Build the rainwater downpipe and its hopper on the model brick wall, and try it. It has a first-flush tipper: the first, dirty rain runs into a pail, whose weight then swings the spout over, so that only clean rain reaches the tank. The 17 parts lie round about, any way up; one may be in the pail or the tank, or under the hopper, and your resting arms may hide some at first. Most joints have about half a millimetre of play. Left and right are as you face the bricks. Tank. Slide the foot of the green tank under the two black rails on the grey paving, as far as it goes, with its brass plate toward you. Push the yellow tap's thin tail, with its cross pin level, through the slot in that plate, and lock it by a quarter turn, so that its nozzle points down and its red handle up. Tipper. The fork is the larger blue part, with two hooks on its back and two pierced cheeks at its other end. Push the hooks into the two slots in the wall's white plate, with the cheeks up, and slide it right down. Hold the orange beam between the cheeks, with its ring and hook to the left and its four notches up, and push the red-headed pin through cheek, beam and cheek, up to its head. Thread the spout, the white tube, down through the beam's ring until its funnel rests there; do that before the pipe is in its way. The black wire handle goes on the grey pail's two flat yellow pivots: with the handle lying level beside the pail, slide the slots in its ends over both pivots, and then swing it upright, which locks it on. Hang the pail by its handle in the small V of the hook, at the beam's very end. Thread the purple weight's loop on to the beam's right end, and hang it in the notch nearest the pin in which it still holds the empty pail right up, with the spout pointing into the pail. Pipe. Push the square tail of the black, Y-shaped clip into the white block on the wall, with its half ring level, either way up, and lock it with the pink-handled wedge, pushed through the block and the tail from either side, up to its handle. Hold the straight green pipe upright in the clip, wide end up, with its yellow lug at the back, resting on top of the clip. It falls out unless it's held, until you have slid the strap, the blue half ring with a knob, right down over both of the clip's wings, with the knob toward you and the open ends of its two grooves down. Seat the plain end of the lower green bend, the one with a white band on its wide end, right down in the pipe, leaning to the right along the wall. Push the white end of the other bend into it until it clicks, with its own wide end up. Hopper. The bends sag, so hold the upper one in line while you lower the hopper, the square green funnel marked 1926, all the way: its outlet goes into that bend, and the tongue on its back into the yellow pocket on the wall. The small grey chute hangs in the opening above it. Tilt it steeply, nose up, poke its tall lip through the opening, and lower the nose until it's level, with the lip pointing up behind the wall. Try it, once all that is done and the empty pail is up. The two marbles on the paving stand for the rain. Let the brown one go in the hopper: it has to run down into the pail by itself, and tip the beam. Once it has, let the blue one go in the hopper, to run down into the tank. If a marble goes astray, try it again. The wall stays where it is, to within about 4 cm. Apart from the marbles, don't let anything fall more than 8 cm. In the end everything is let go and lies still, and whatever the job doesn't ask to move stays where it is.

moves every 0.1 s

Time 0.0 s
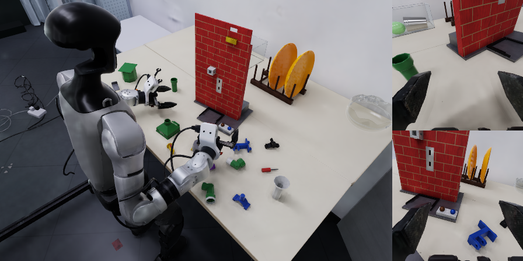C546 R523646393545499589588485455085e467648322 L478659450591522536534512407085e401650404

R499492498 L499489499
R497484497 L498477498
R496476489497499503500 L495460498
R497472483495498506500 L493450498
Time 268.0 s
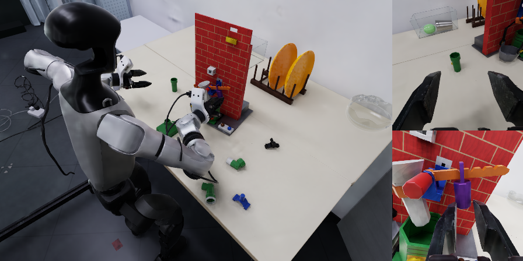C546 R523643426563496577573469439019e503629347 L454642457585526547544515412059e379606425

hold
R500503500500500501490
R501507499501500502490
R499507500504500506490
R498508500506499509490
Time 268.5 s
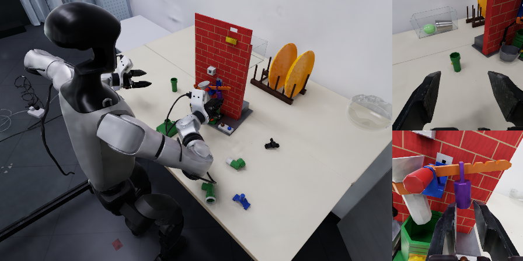C546 R522644426563497577573471438019e503630347 L454642457585526547544515412059e379606425

R498506501508500510490
R499506501508500511490
R499507501508500511490
R498507501507500511490
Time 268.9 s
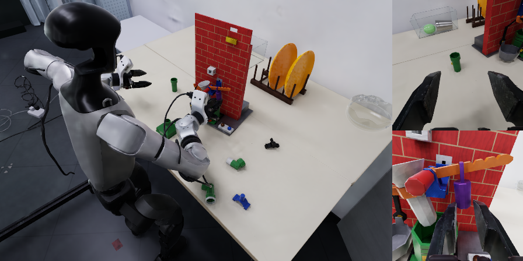C546 R521646427564496577576488437019e500634347 L454642457585526547544515412059e379606425

R498508501507500511490
R498508501507500511490
R498508501507500511490
R497508501507500511490
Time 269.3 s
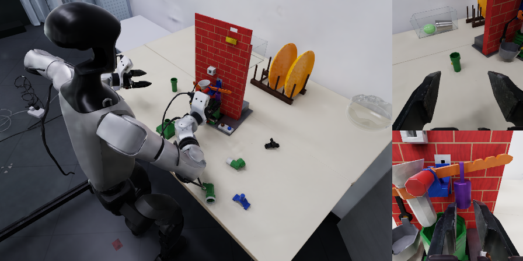C546 R520647428564496577577503436019e498636348 L454642457585526547544515412059e379606425

R498506500504500508514
R499505499501500504511
R500504499500499502508
R500504499
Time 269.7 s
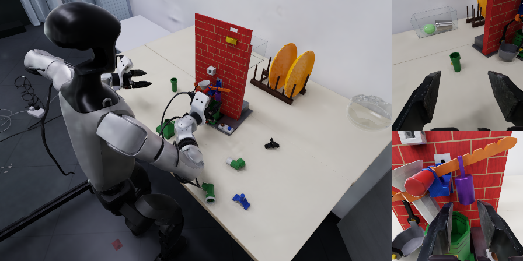C546 R520647429564497577577508437029e497637348 L454642457585526547544515412059e379606425

R500504498
R500504498
R500503499
hold
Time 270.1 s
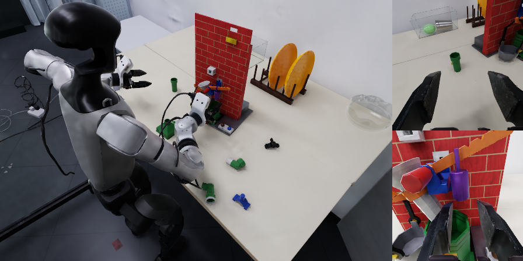C546 R520648429564498577577509437029e497637348 L454642457585526547544515412059e379606425

hold
hold
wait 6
R501497501498500497495
R501493502497500493495
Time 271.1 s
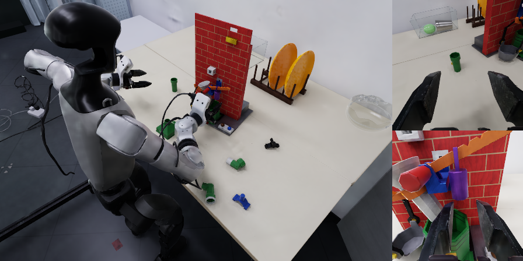C546 R521648428564498577577507436026e497637348 L454642457585526547544515412059e379606425

R500490504496499491500
R498489505497498490500
R499492504498498493476
R499494503500499496476
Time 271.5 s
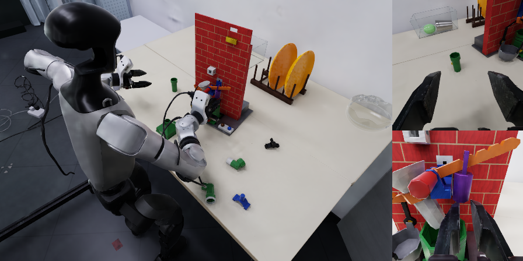C546 R521646429563496578578498437006e499636348 L454642457585526547544515412059e379606425

R499495502501500498489
R498494502
R498495503
R497495503
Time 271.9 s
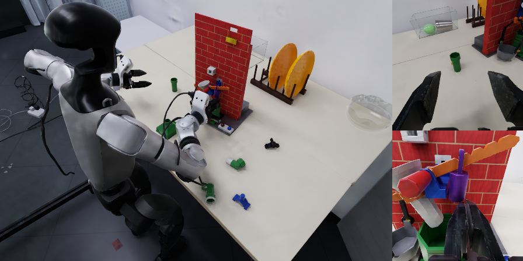C546 R521646429563496577577497437000e499635348 L454642457585526547544515412059e379606425

R497495503
R498495502
R498496502
R498496502
R498496502
R498496502
R499496502
R499497502
R499497502
R499497501
R499497501
R499497501
R500501500
R500504500500500500500
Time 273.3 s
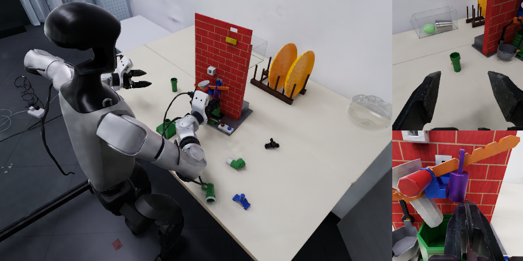C546 R521646429563495577577496436000e499636349 L454642457585526547544515412059e379606425

R500507499
R500507499
R500509499499501501529
R499512499498501501529
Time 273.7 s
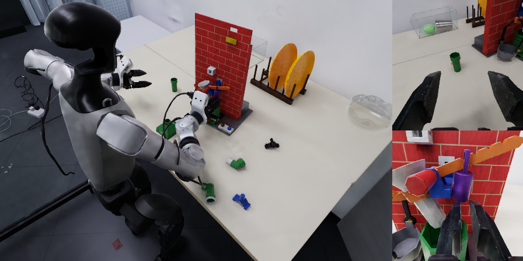C546 R520646430562493578578498438018e498636349 L454642457585526547544515412059e379606425

R502513497497502501519
R506514493496503501500
R506514493496503501500
R506514493496503501500
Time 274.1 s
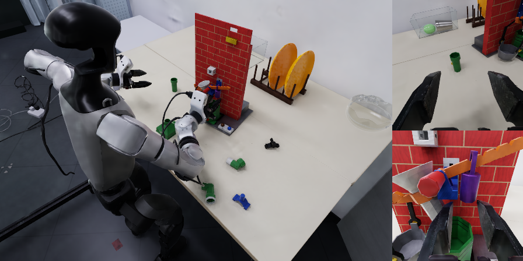C546 R519646431561492579579498439028e497637350 L454642457585526547544515412059e379606425

R506514493496504501500
R505514493495504501500
R505515493495503502500
R504513494496502502500
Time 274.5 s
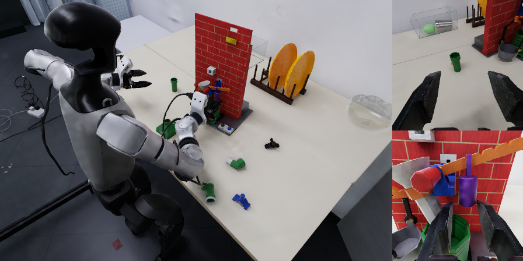C546 R520648430562493578578497437028e497637350 L454642457585526547544515412059e379606425

R503508496497502501500
R501504498
R500503499
hold
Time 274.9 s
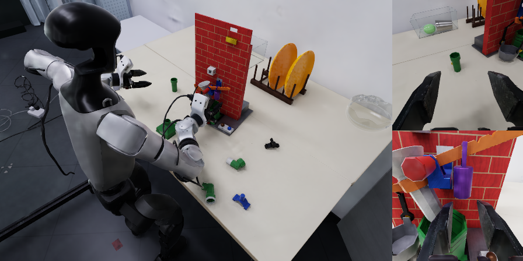C546 R521649429564495577577496436028e497637349 L454642457585526547544515412059e379606425

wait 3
R499498501499499502500
R498497501498498504500
R498495502498498505500
R498493503499498504500
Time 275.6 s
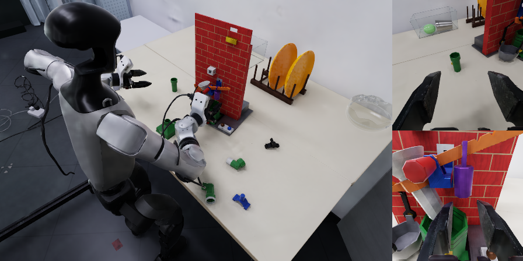C546 R520649429563499578578498437028e498636348 L454642457585526547544515412059e379606425

R500489502
R501485501
R501488502
R501492502
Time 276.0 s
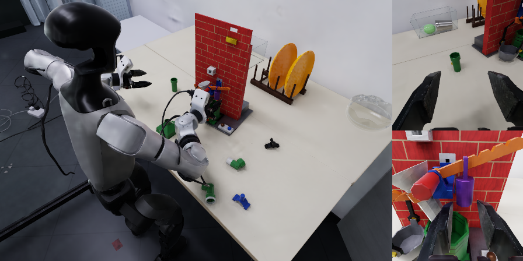C546 R520647429562501579579499438028e500634348 L454642457585526547544515412059e379606425

R501495501501501500472
R501495501501500500472
R501495501501500500483
R501495501501500499483
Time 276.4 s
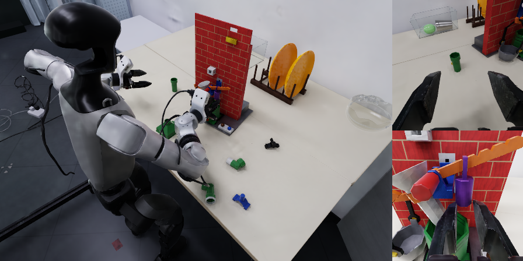C546 R520646429562502579579499438018e500634348 L454642457585526547544515412059e379606425

R501496501501500499483
R501496501
R501497501
R501498500
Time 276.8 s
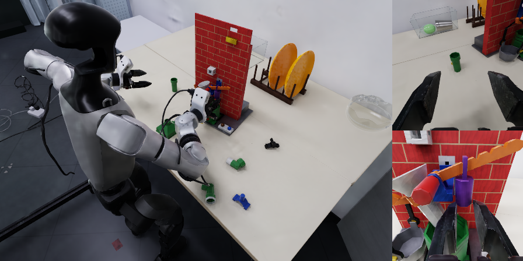C546 R520646429562501578578499438018e500634348 L454642457585526547544515412059e379606425

hold
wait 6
R501499499497500497490
R503499498494500494490
R502499497491499491490
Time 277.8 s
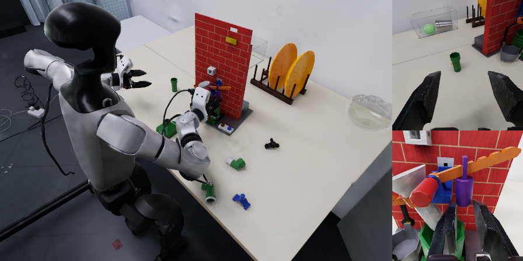C546 R521645429562501579579493439018e501632348 L454642457585526547544515412059e379606425

R501499497491499491490
R501499497490499491490
R501500497490499491490
R502500497490499491490
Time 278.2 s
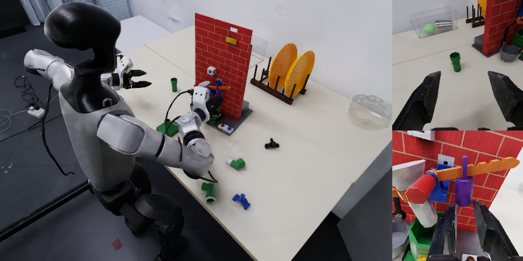C546 R522644428561503579578477441018e504629347 L454642457585526547544515412059e379606425

R502500497491499490490
R502500497491500491490
R502500496491500491490
R501501497493500494490
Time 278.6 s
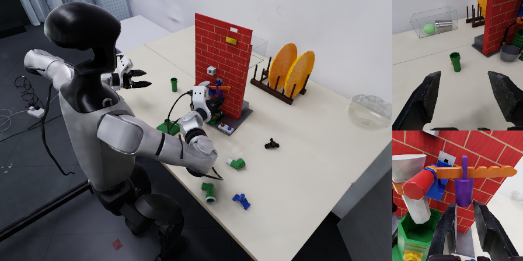C546 R523643427561504579575463445018e505626347 L454642457585526547544515412059e379606425

R500502498496500497490
R500503499
R500502499
R500502499
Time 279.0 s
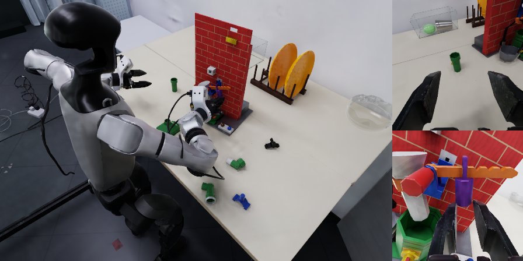C546 R523643427560505580574460446018e506625346 L454642457585526547544515412059e379606425

hold
hold
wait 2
R502499498
R505498496
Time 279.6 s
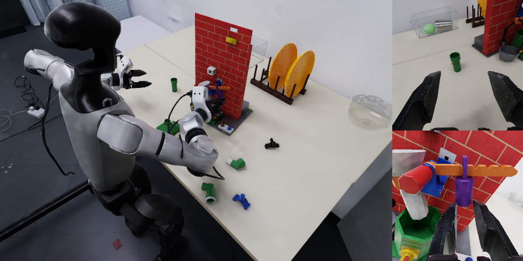C546 R524644426561505579574460446018e506625346 L454642457585526547544515412059e379606425

R506497495
R505497496
R503498498
hold
